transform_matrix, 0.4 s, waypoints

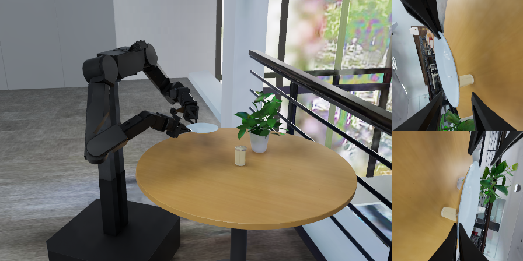R 357 -41 164, 58 70 -41, 26 32 91, 2. L 346 87 170, 60 -69 -41, -26 32 -91, 39. Camera 999 -1660 797, -33 88 -34, 94 35 0
right matrix: -0.773 0.262 0.578 0.357 0.634 0.320 0.704 -0.041 0.000 0.911 -0.413 0.164; gripper: 0.002
left matrix: -0.760 -0.257 0.597 0.346 -0.649 0.319 -0.690 0.087 -0.013 -0.912 -0.409 0.170; gripper: 0.039

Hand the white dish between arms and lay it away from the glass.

right matrix: -0.765 0.262 0.589 0.357 0.645 0.318 0.695 -0.041 -0.005 0.911 -0.412 0.165; gripper: 0.000
left matrix: -0.757 -0.263 0.598 0.359 -0.654 0.306 -0.692 0.074 -0.001 -0.915 -0.404 0.164; gripper: 0.038
